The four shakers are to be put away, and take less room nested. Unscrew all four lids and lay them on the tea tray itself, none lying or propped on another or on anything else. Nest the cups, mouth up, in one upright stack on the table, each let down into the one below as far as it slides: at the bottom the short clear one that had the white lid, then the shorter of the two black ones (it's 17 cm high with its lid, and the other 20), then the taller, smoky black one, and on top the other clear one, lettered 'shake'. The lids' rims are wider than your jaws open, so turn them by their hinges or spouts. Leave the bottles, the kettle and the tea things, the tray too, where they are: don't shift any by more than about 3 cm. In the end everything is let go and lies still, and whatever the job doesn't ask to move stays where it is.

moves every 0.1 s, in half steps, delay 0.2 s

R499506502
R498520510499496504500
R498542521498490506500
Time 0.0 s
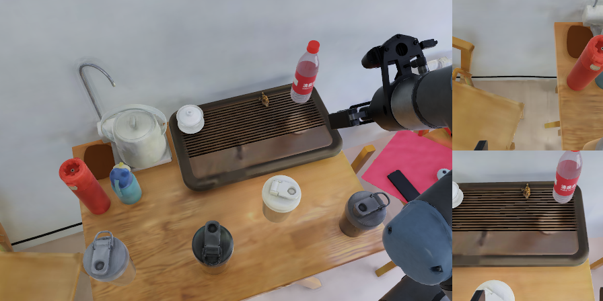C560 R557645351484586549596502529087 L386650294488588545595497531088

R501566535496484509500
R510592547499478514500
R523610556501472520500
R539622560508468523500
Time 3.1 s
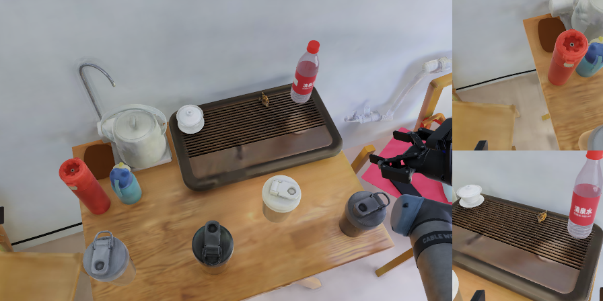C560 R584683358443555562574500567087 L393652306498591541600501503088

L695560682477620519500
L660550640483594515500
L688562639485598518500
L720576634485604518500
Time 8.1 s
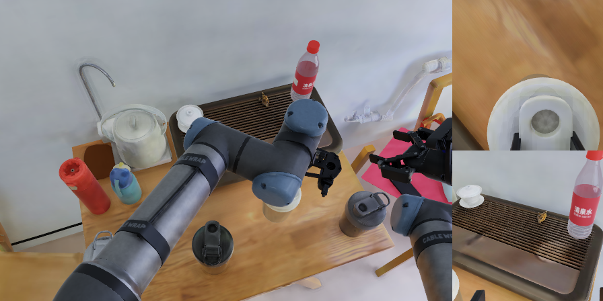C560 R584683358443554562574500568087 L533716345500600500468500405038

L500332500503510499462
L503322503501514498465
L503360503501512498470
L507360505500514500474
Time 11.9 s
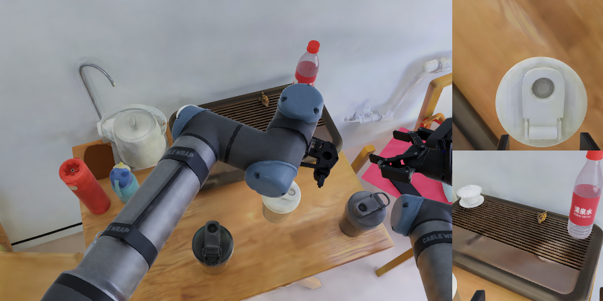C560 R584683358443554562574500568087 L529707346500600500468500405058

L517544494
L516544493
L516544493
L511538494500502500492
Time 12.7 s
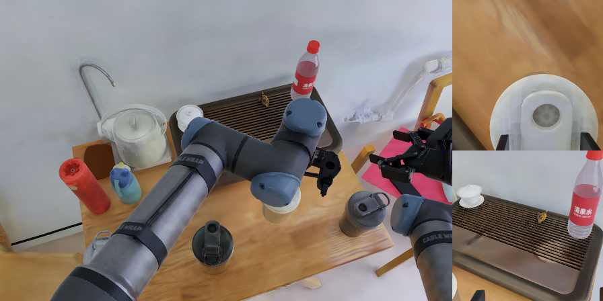C560 R584683358443554562574500568087 L533715344500600500468500405055

L503508499500500500460
L503508499498500499463
L501506498497500501463
L501460498497500501463
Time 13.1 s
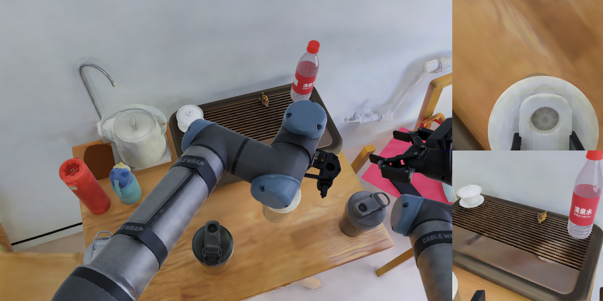C560 R584683358443554562574500568087 L533716344500600501468501405038

L501416498
L501372498498506499490
L502336501500510500490
L505324504501514498490
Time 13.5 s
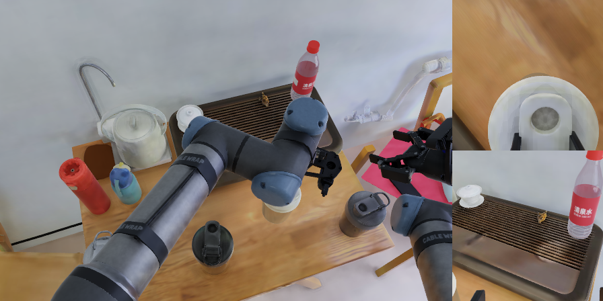C560 R584683358443554562574500568087 L533713344500600499468499405038

L510322506500518500490
L525336523500518500490
L540350535500520500490
L560372554500520500490
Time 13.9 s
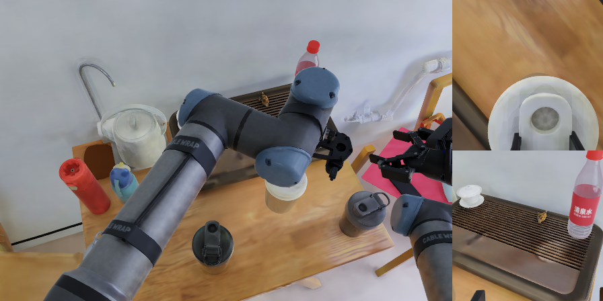C560 R584683358443554562574500568087 L533693345500600499463499407038

L575390570500520500490
L563422557500516500490
L544450541500512500490
L526474521500506500490
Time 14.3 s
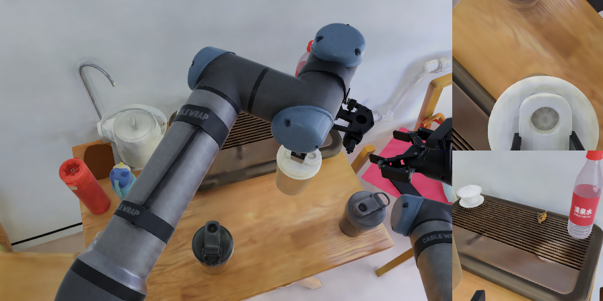C560 R584683358443554562574500568087 L540676351500600500456500410038

L513488510
L507496505
L504500501
hold
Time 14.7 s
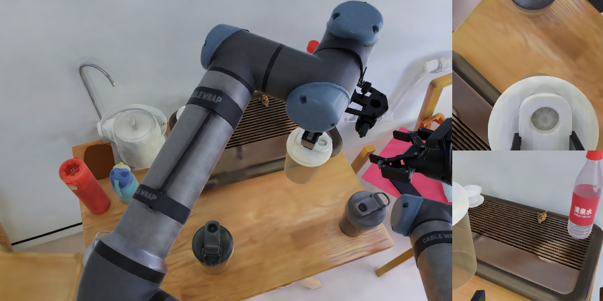C560 R584683358443554562574500568087 L544672355500600500453500412038

hold
hold
hold
hold
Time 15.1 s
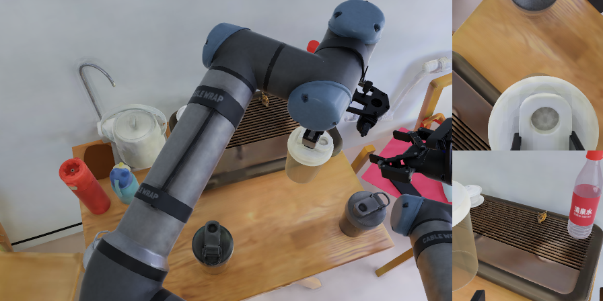C560 R584683358443554562574500568087 L544672355500600500453500412038

R484512502503494503500
R445540502507476509500
R394572495514452518500
R354596477521434528500
R340600459524428533500 L500496500
R361584450522436532500 L500494500
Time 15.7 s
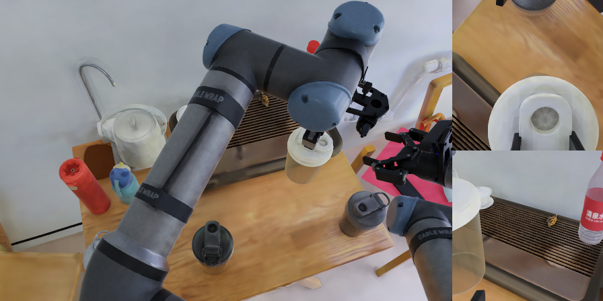C560 R579687358436551558568501574087 L544672355500600499453499412038

R401556457516454524500 L500496500
R440532468511472515500
R469516481505486509500
R485508490502494505500
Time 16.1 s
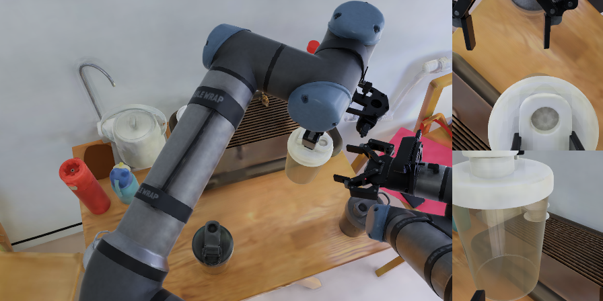C560 R562697354418537543546500589087 L544672355500600500453499412038

R493504495
R496504499
hold
hold
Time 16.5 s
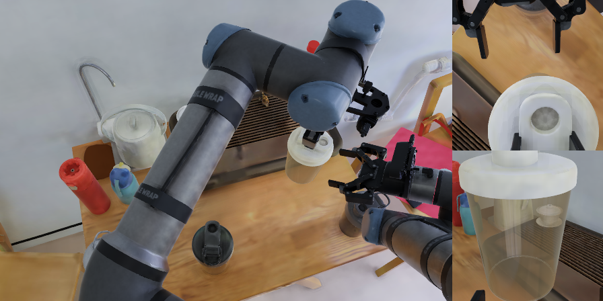C560 R559698352415534540542500591087 L544672355500600500453500412038

hold
hold
hold
hold
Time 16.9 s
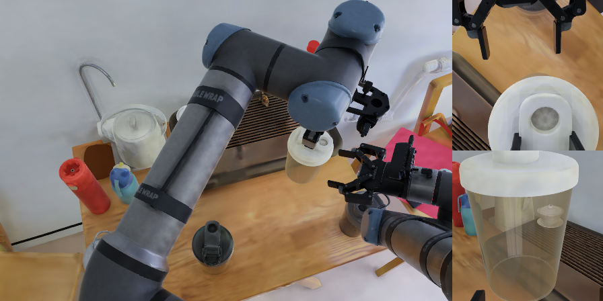C560 R559699352414534539542500591087 L544672355500600500453500412038

R462506509501488498500
R390518523501464498500
R350526527501452498500
R366524523500458500500
R402518513500470500500
R444510506500482500500
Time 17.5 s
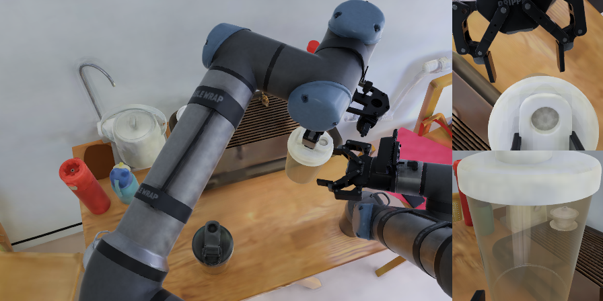C560 R550700354411534530532500595087 L544672355500600500453500412038

R471504504502490501500
R487502501
R493500502
hold
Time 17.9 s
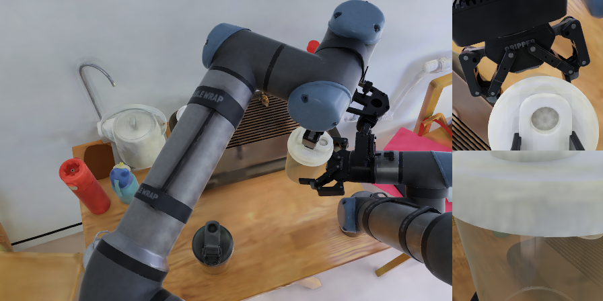C560 R541702355408534521523500597087 L544672355500600500453500412038

hold
hold
hold
hold
